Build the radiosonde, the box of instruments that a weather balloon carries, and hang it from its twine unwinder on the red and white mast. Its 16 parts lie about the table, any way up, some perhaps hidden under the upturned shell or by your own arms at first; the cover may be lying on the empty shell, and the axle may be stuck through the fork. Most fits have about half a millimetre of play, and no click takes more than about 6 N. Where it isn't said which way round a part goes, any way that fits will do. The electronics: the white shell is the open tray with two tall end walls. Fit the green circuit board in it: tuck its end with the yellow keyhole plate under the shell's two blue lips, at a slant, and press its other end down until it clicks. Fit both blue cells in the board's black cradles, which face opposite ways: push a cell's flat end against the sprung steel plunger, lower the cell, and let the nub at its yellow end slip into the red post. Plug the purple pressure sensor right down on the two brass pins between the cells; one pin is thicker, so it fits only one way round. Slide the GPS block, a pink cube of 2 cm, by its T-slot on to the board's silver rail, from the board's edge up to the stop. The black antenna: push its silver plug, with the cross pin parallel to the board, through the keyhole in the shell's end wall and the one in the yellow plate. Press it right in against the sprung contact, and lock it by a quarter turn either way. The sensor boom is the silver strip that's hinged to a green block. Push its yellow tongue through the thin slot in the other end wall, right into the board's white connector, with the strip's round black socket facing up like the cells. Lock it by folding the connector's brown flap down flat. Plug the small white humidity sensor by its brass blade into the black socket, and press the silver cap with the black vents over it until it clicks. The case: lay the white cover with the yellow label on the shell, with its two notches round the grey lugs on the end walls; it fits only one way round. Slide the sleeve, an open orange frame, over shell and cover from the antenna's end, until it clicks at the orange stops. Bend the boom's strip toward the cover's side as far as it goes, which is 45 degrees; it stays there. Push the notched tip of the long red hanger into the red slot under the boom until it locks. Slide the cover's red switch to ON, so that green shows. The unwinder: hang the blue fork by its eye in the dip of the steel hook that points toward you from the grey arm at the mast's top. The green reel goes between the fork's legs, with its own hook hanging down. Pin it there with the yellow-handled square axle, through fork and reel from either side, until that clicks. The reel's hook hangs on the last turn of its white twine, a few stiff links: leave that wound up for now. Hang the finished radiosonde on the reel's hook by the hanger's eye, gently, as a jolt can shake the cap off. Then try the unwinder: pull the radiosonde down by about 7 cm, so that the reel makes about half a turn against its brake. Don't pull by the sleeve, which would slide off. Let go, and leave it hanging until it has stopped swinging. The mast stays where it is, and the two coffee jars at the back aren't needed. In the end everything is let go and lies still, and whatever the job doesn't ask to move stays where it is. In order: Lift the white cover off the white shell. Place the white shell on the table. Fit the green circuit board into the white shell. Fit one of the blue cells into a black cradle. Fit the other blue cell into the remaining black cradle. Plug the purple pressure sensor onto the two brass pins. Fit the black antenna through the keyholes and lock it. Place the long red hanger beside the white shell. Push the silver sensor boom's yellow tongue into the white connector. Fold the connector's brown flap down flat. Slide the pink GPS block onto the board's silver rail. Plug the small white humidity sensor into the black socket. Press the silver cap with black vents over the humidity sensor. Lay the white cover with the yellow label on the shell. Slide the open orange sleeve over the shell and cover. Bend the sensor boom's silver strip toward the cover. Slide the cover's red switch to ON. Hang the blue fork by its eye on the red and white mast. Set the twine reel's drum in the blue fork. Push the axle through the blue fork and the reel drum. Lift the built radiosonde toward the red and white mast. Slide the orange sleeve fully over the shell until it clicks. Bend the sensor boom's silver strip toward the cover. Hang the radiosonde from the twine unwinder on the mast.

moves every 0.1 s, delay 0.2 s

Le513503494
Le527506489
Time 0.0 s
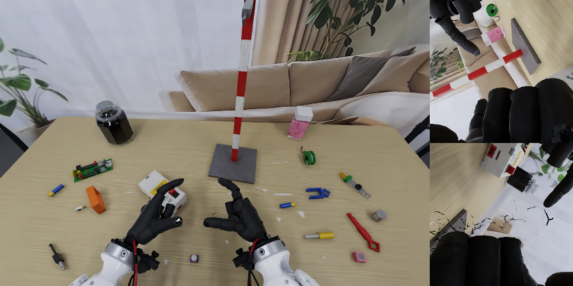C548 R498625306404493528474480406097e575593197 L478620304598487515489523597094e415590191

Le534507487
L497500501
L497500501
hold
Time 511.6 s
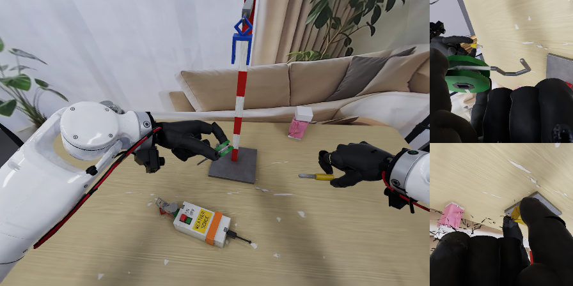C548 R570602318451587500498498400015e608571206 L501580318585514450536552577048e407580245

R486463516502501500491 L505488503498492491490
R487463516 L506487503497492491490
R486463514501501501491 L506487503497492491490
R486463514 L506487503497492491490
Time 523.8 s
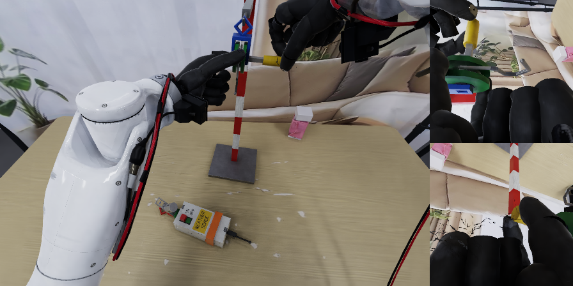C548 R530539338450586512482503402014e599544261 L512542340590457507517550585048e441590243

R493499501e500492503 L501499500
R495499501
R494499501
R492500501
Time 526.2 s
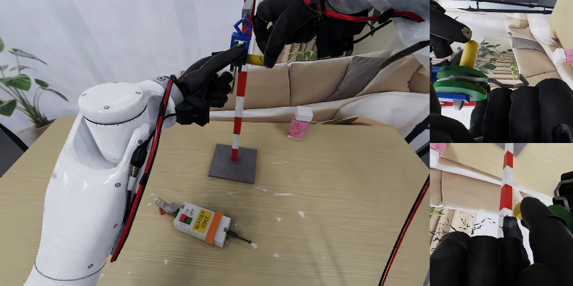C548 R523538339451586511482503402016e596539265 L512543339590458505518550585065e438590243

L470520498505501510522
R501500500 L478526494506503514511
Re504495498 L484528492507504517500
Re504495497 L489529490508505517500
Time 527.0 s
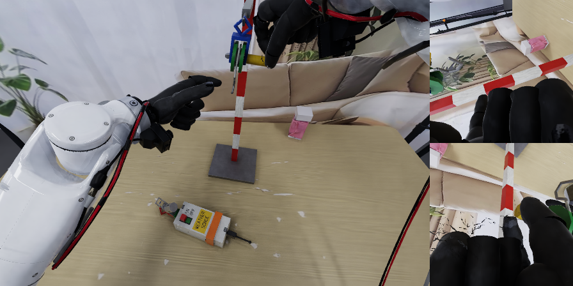C548 R524538339451587511481503402016e597538264 L499561334599490491512541590087e415587239

R500500499500500500509 L490526489508505517500
R501500500500500500505 L490527489508505517500
R502499500 L491526490508505517500
L491527490508506517500
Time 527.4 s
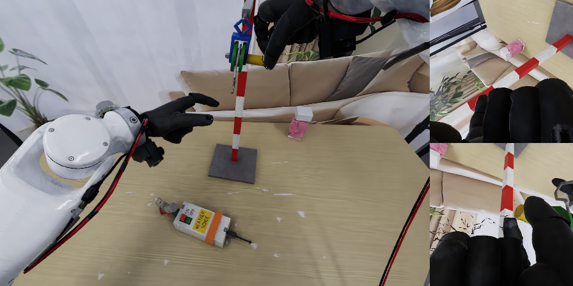C548 R524539339451586511481502402021e598537264 L495572329597516483511534594087e405582238

L491526489508506517500
R501499500 L490526489508505517500
R502499499 L491526489508505516500
R503497499 L491526489508506516500
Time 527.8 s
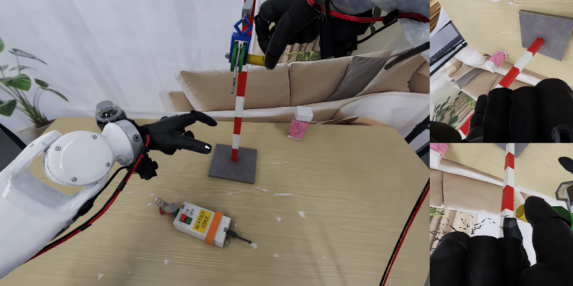C548 R524539339451587511481502402022e598537264 L492584324589541479511526596087e398578237

R502495499 L492526489508506517500
R502494499 L492526489508506517500
R503494500 L492526488508506516500
R503494500 L492526488508506516500
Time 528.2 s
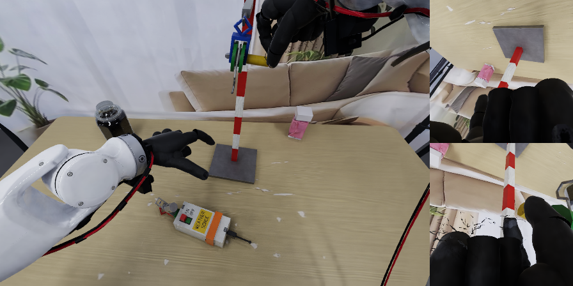C548 R525537339451586512482503402022e598537263 L489595320574564478514518597087e393574236

R503494500 L492526488508506517500
R503494499 L492526488508506517500
R503494499e504493498 L492526488507506516500
R503494500e504492497 L493526488507506516500
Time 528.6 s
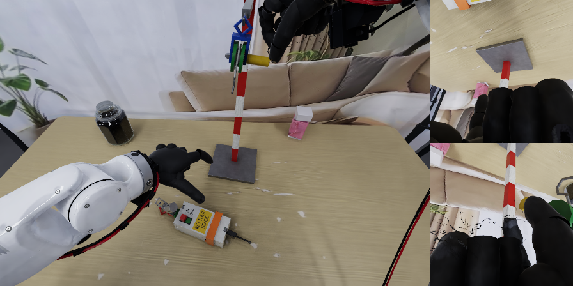C548 R526535339451586512482503402022e598536264 L485606315554582481519511598087e391571235

R504494501 L493526488508506516500
R503495500 L493526488508506516500
R503495500 L492527488507506516500
R503495500 L493525489506506515500
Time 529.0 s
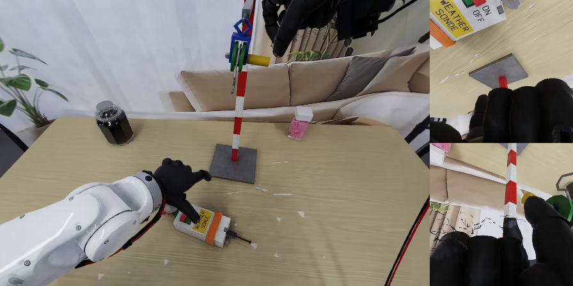C548 R526533338451586512482503402022e599533263 L482617311531594487525505597087e390570235

R503495500 L495521490505505512500
R502496499 L496517492505504510500
R502498499 L498509496503502505500
R502498500 L498508497502501504500
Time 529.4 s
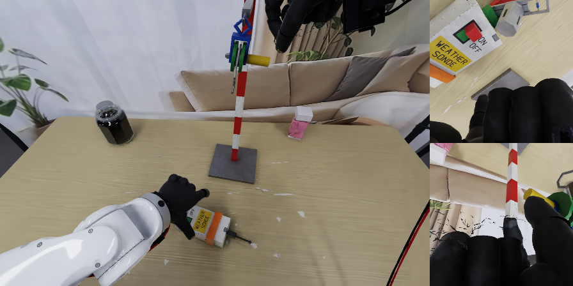C548 R527531338451586512482503402022e599532263 L479626307512599493531503595087e390571236

R501498500 L497508498503501505500
R501498500e503494497 L498509496502502505500
R501498499e504494497 L499507497502502504500
R503498501 L498506498502502503500
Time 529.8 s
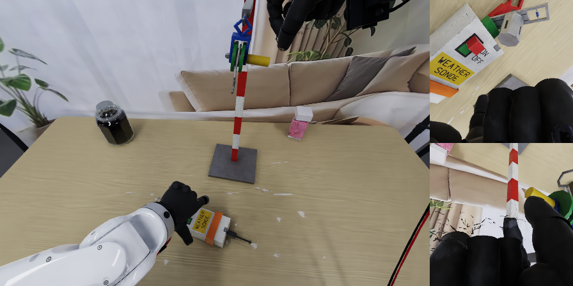C548 R528530338451586511482503402022e600532263 L478630305502600497533502594087e391571236

L498506498502502503500
R501499500 L498506498502502504500
L499505498501501503500
L500502499
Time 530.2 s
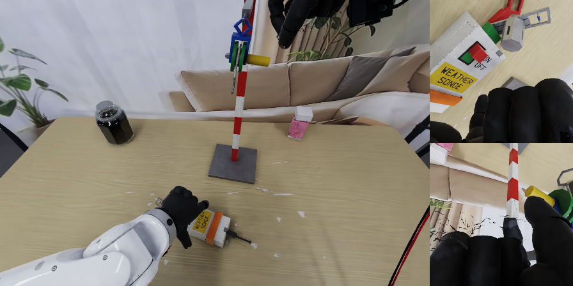C548 R528529338451586512482503402022e600530263 L477633304497600500535501594087e392572236

hold
hold
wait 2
L503510508501500499500
L505518513
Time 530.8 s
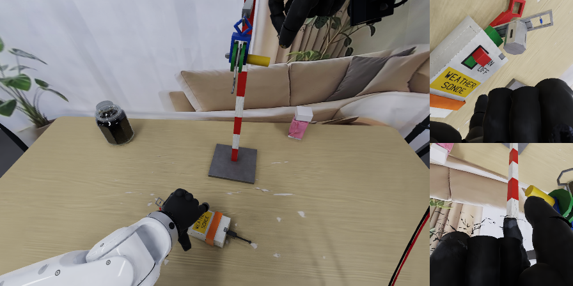C548 R528529338451586512481503402022e600530263 L477634303495600501536501593087e392573236

L504516510
L503513507500501499500
L504512507
L502513506
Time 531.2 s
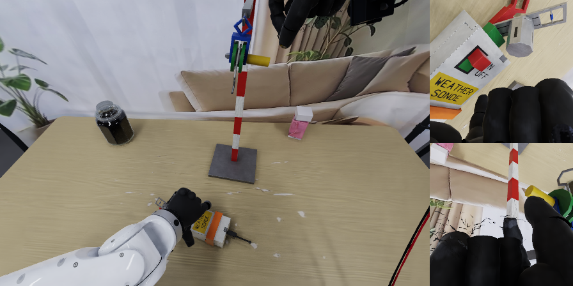C548 R528529338451586512481503402022e600530263 L479639307496600502536500593087e395575237

L503510503
L503508501500500499486
L504507499500500499486
L502507498500500500494
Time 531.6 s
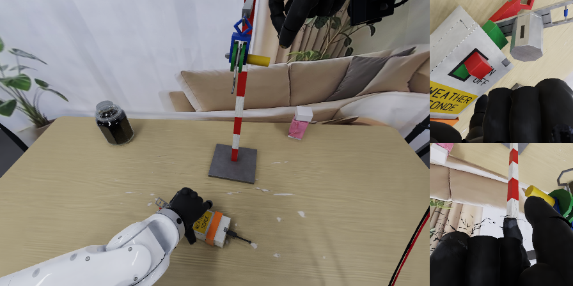C548 R528529338451586512481503402022e600530263 L480643309497600502537499593085e397576238

L504503497
L506501496
L507500496
L505500497499500500460
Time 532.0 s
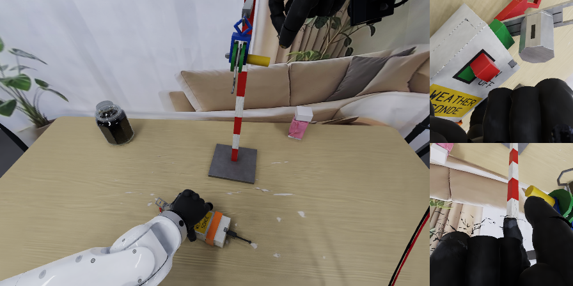C548 R528529338451586512481503402022e600530263 L481645309497600503537499593075e398577238

L503500498499500500460
L501501499500500500460
L501501499500500499460
L501501499500500499460
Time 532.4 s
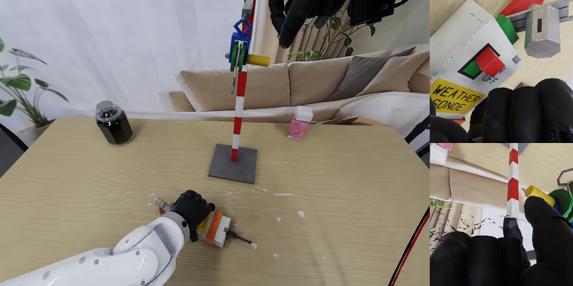C548 R528529338451586512481503402022e600530263 L482645308496600502536499593073e399578238

hold
hold
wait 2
R500502503498500506540 L500497499
R500503506497501512540 L500493499
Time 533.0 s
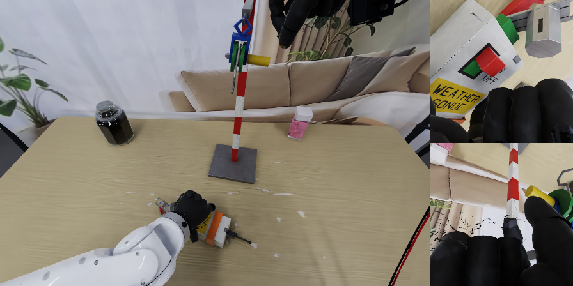C548 R528529338451586512481503402022e600531262 L482645308497600502536499593073e399578238

R501504508496502514526 L500487500
R500505507496502514509 L500481502
R500505506496502514500 L501469505501501501490
R501505505496502514500 L502461506500501502490
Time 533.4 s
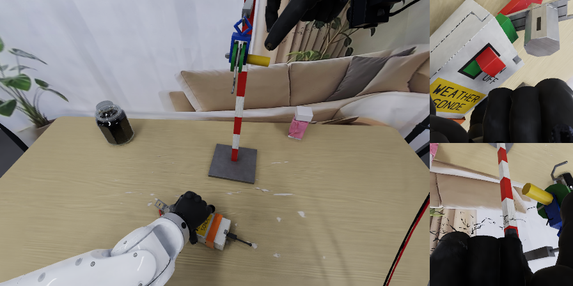C548 R528530340439579508481495402065e601534261 L482643307497600500536501593072e398577238

R501504505496502514500 L505463507496504506490
R501504505495502514500 L506470507493508510490
R501505504495502514500 L508474509493509512490
R500505503496502514500 L509476509494510513490
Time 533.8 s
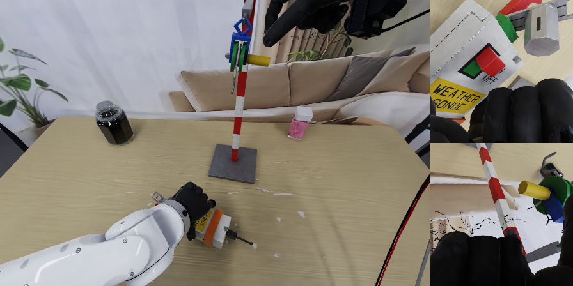C548 R527532341425565505481485403067e601540260 L482633306489599493540511591072e398574243

R500505503496502514500 L509478509495511514490
R500505503496501514500 L508480509497512514490
R500505502496502515500 L508480508499513513490
R500505502495502515500 L508480507501514513490
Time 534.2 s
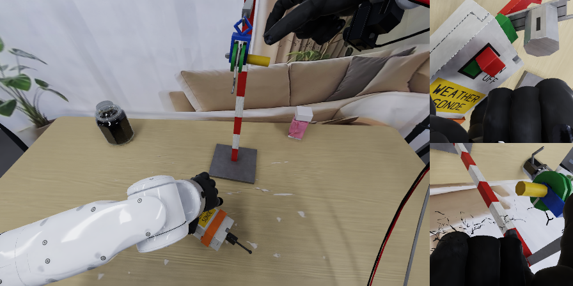C548 R527533342413550503483476405067e601547258 L485626307467593486549530582072e405571253

R500505501495502514500 L509481506503515512490
R500505501496502514500 L508481506503516512490
R500506500496502514500 L507482505505516511490
R500506500495502514500 L508481506507516510490
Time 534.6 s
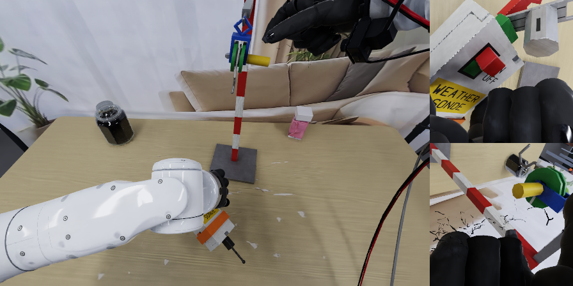C548 R527535343405531502487466407067e600554255 L488620308448585494559540570072e411567261

R500505499495502514500 L508482505507516509490
R500505499496502514500 L508482505508517508490
R500505498496502514500e487525491 L507482504510517507490
R500505498496501514500e486524491 L507482503510517506490
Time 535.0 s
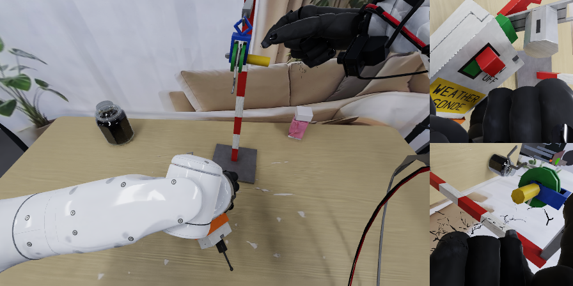C548 R527537342401512503493458409067e597562252 L491614309438577514568545559072e414563266

R500505497496501514500 L506483504511517505490
R500505497495502514500 L505483505512516505490
R500505496495502514500 L505483503512516504490
R500505496496502514500 L506483503512517503490
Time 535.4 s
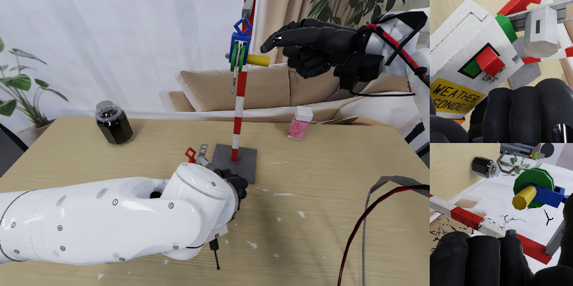C548 R526539341400493504500452412067e592571248 L493608310438568539577543547072e412559268

R501505496496502514500 L505483503512516502490
R500505495495502514500 L505483503513516501490
R500505494495502514500 L505483503513516499490
R500506494495502514500 L504483503513515499490
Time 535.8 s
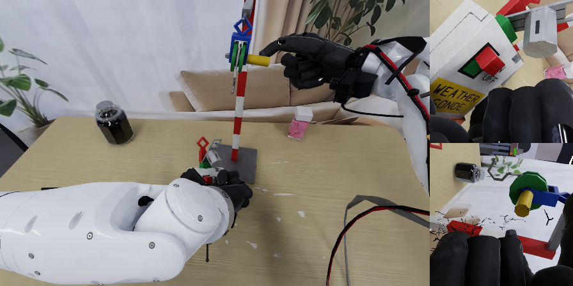C548 R526540339404473507508448415067e587579244 L496603310448558563585540534072e408555267

R501506494495502514500 L504483504513515498490
R501505493495502514500 L505483503514515497490
R501505493496502514500 L504482503514514496490
R500506493496502514500 L505483503513514495490
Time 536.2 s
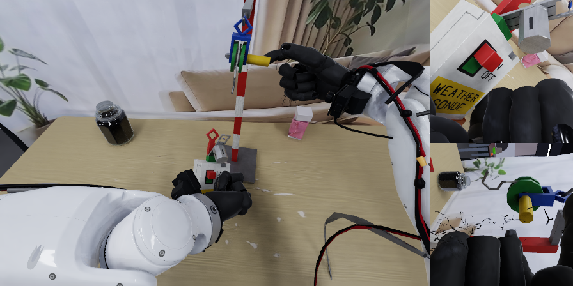C548 R526542337411456511518445418067e579586238 L499598311466546582592533520072e401549265

R500506492495502514500 L505482504513514494460
R501506491495502514500 L505482504514514493460
R501506491495502514500e483511479 L505481504514513492460
R501506491495502514500e483510478 L505482504513512492490
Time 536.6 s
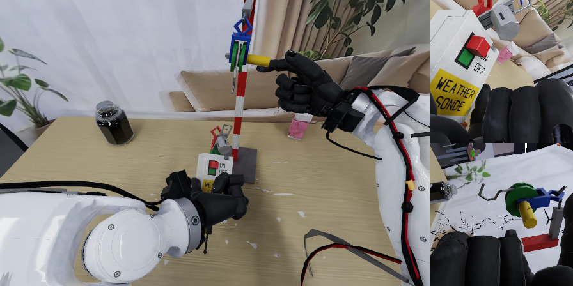C548 R525544334422440515527445421067e571592231 L501592311488532594597523505069e394544262

R500506490496502513500 L504483504511511492490
R501505491496502511500 L504485504510509492490
R501504493496502509500 L503487505509507493490
R501503495497502507500 L503489503506506494490
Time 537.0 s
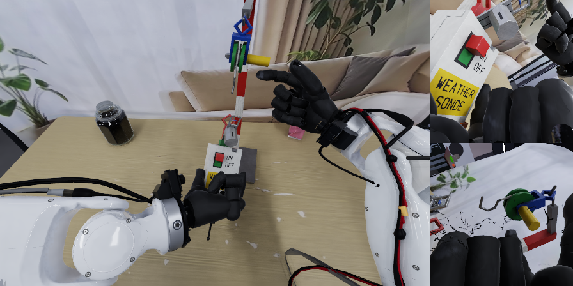C548 R525545330435427521537446424067e563596224 L504586312508517598599511490069e390542259

R501503495498501506500e495502489 L502490503505505495490
R501503495498501505500e498502489 L502490503505504495490
R500504495498501504500 L502490502505504495490
R499503495498501505500 L503490502505505495490
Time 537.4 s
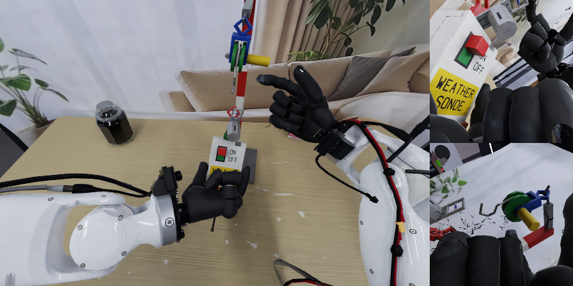C548 R525546328443421524541448425067e559597219 L505582312517508598598504483069e389542258

R500502497498501504500 L502492502504503497490
R501502499 L500495502503501498490
R502501500 L501495501
L501496501
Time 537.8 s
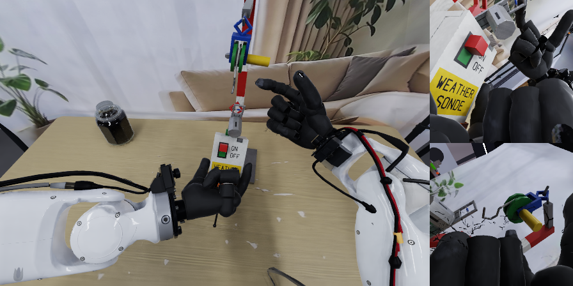C548 R525547326447419526543448426067e557598216 L506581313522503598598500478068e389542258

L501496500
L501495500
L501498500500500500473
L500499500500500500479
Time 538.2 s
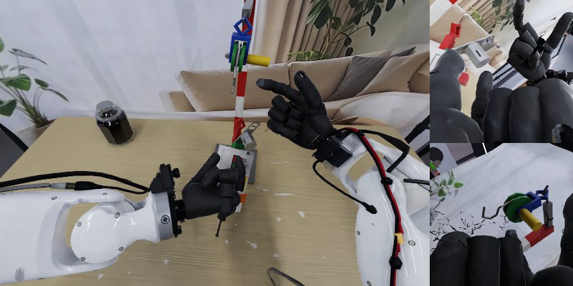C548 R525547326448419526543448426067e556598216 L506580313522502598598499478025e389542258

hold
hold
hold
hold
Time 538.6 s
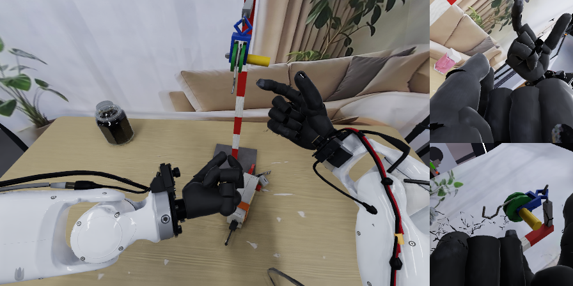C548 R525547326448419527543448426067e556598216 L506579313522502598598499478000e389542258

hold
Le497512492
Le495525484
Le495531479
Le497532477
L498502501e498534475
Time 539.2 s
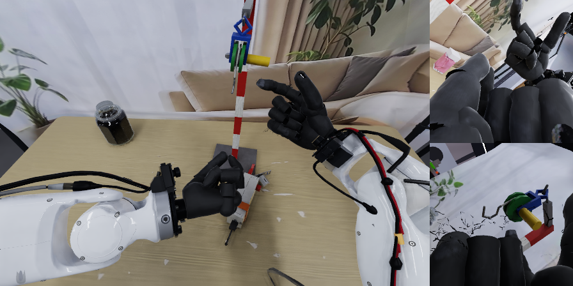C548 R525547326448419527543448426067e556598216 L506579313523501597597499477000e388548254

L497504501e499527479
L495504502
L496503502
L497502501
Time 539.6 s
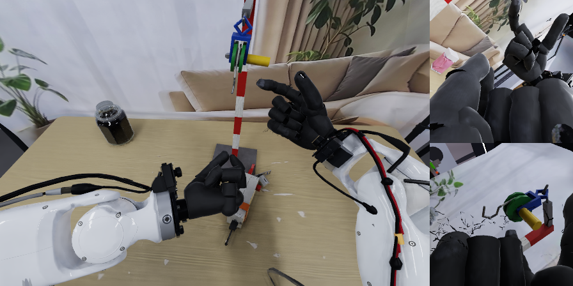C548 R525547326448419527543448426067e556598216 L507579313523501597597498477000e388556249

L498501501
hold
hold
hold
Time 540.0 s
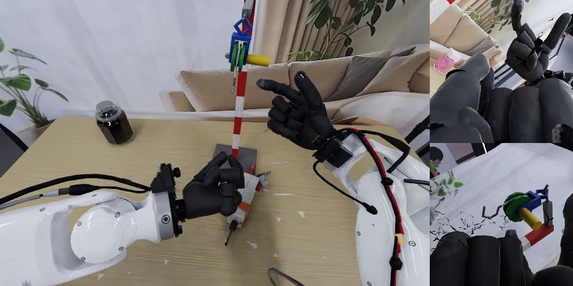C548 R525547326448419527543448426067e556598216 L506579313522502597598499478000e388558247

hold
R504507496504499493525 L503506506497500502540
R507514493508498486525 L505512513493500505540
R509519492509498482513 L507512517492500506540
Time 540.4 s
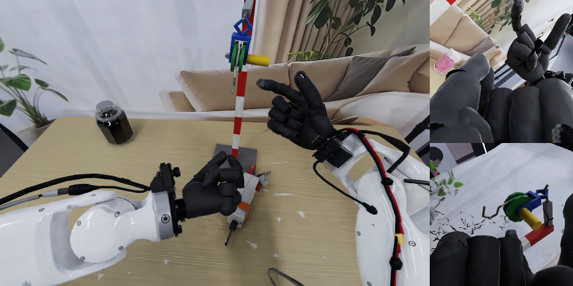C548 R525547326448419527543448426067e556598216 L506579313522502598598499478000e388558247

R509519492509497482500 L507510516492500505534
R509519491510497483500 L507511514492500505524
R509519492510497483500 L507511514492500505509
R508519492509497483500 L508511514492500505500
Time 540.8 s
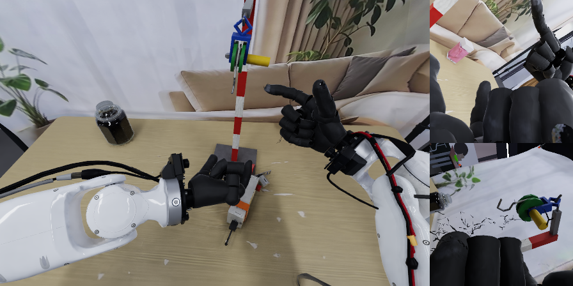C548 R529553322428432513532450420091e570595214 L508586319521516596597505478062e392558251

R509518491509498483500 L508511513493500505500
R509519491509498482500 L508511512493500505500
R509519491509497482500 L507511511492500506500
R509518491509497483500 L507511510492500506500
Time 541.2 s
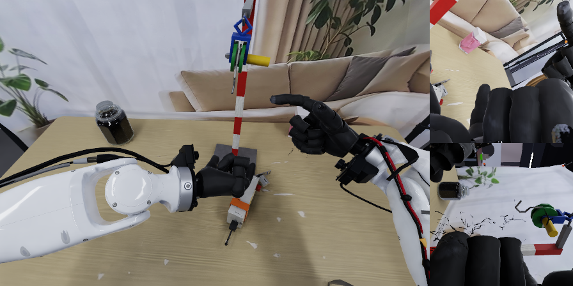C548 R532559319415447503525455414091e580592213 L511591323520528594597509477066e395558256

R510518491509497483500 L508510510492500505500
R510518491510497483500 L508511509492500505500
R509518491510498483500 L508511509492500505500
R509518491509498483500 L508512508492500505500
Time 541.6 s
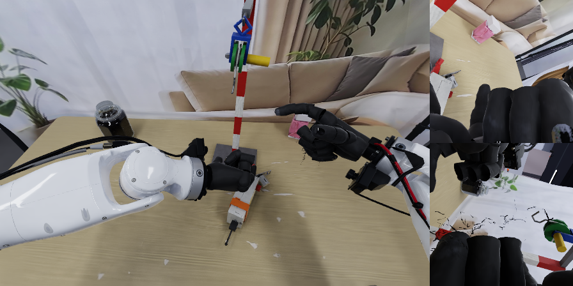C548 R536567315404473493516463409091e588588210 L514597327517542589596515475066e401558261

R509517490509497482500 L508512508492500505500
R509517490509497482500 L508512507492500506500
R509517490510497483500 L508513506492500506500
R509517490510497483500 L508513504492500505500
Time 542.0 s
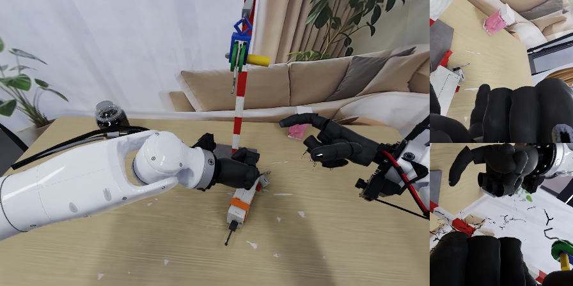C548 R540575312401499489511473404091e594584207 L517602330513554583594520473066e407558266

R509517491509498483500 L507513504492500505500
R508516491509498483500 L507513503491500506500
R508516490510497483500 L508513503491500506500
R509516490510497483500 L508513502492500506500
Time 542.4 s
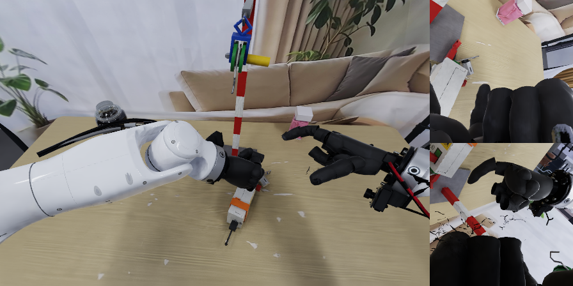C548 R543581309403523487509482402091e597582203 L519607331509563577593523471066e413557269

R509517490509497483500 L508513502492500506500
R508517490509497483500 L508513501492501505500
R508516490510497483500 L508513500492500505500
R508516490510497483500 L507514500492500506500
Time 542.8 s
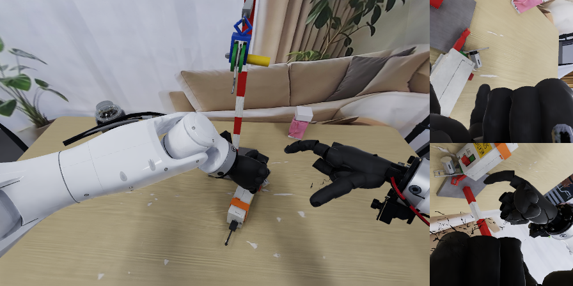C548 R547589305414550489510496401091e599579197 L522614332502574568590528467066e423556273

R508516490509498484500 L508513499492500506500
R507516489509498484500 L507513499492500506500
R507517489509497484500 L507513497491500506500
R506515490508497485500 L507512497492500505500
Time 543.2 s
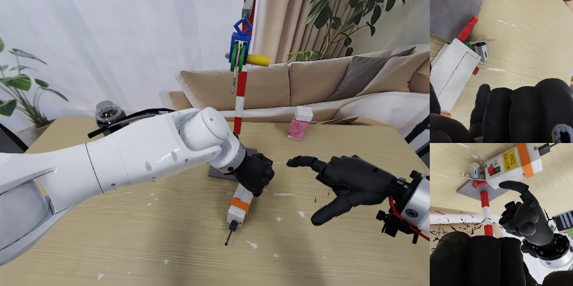C548 R551595301430571496513507401091e599577191 L525619331496581559588531463066e432554276

R505513491507498488500 L506510498494500504500
R504510493506498490500 L504508498495500504500
R502507495503499495500 L503504499497500502500
R501505497502499496500 L503503499498500501500
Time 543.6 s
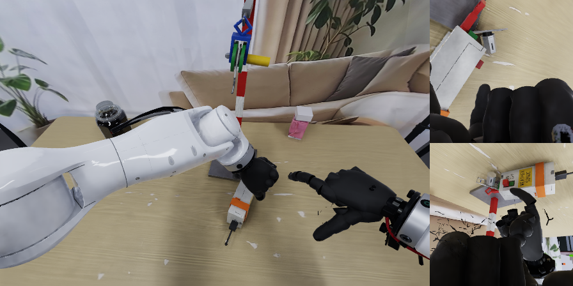C548 R554601298446584503519516403091e597576184 L527624330490586550585533460066e440553277

R503506497503499494500 L503504498497500502500
R502506496503499494500 L504505497497500502500
R501507495503499495500 L504504497497500502500
R501507496503499494500 L503505497497500502500
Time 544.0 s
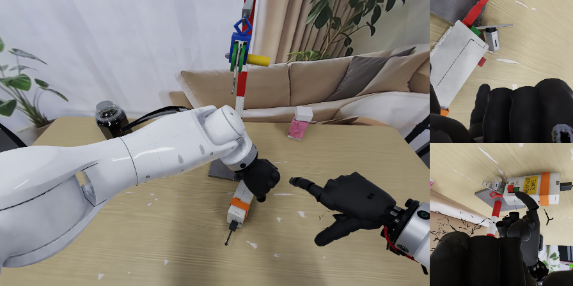C548 R555603297453588507521518404091e596575181 L528626329488588546585534459066e445553277

R501506496502499495500 L503503498
R499503497 L502501499
R499501498
hold
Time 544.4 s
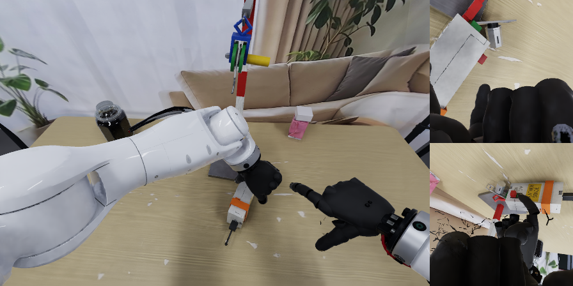C548 R556605296459591510523521405091e595574179 L528628328486589544584534458066e448553277

hold
hold
hold
hold
hold
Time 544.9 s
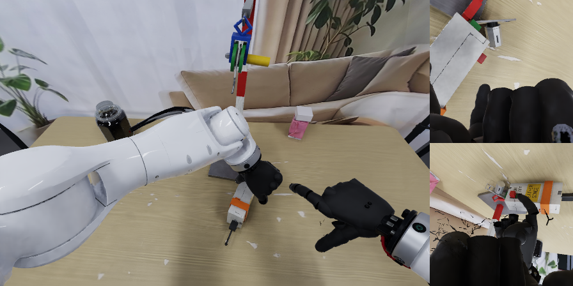C548 R556605295460591510524521405091e595574178 L529628328486589544584534458066e449553277

L498510504498500501500
L497518508
L496516508
L496514505499500501500
L498513504
L498512505
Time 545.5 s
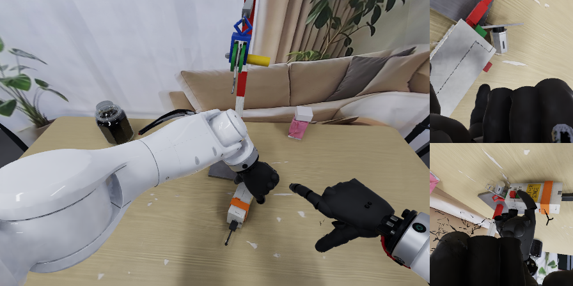C548 R556605295460591510524521405091e595574178 L528633330485590542584534457067e454553276

L497509503
L497507501500500501487
L497507500499500501487e508502497
L498506500499500500494
